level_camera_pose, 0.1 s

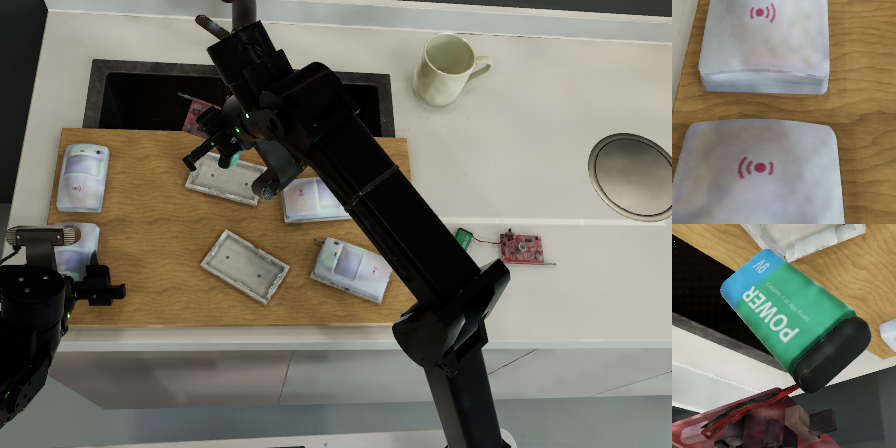R -66 683 442, -40 82 42, -68 4 -73, 12. L -263 830 299, -4 58 82, 100 0 4, 59. Camera 862, 11 91 41, 99 -12 0
R484671361460582542432504427012 L434708325496558582600500504059

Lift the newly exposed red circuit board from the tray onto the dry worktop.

R483669360459581542432503427000 L434708325496558582600500505044
